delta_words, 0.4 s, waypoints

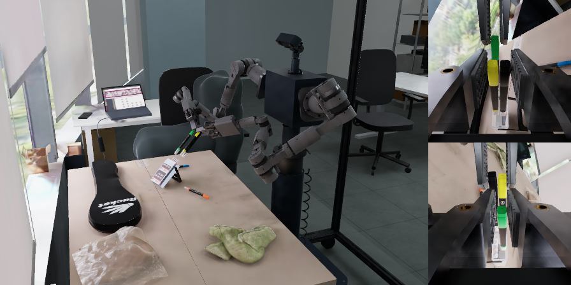R -94 617 1895, 19 38 -90, -49 -76 -43, 10. L -64 624 1858, -86 32 40, 48 77 41, 21. Camera 847, 0 34 94, 100 0 0

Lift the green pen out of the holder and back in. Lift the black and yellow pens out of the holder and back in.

R left 4 down 4 near 4 tipaway 0 close 6 L left 6 down 6 near 6 tipaway 0 close 7
